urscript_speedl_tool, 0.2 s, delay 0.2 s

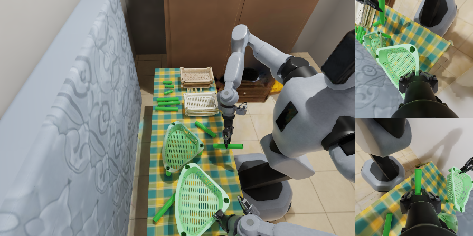R 290 964 519, 6 82 -56, -57 -44 -70, 27. L 166 950 144, -23 93 28, 60 36 -71, 14. Camera 1119, 0 80 60, 100 0 0

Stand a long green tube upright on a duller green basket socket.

speedl(in_tool([-0.047, 0.100, -0.066, -0.54, 0.43, 0.90]), a=5) # right
rq_move(255) # right
speedl(in_tool([0.000, 0.000, 0.000, 0.00, 0.00, 0.00]), a=5) # left
rq_move(255) # left
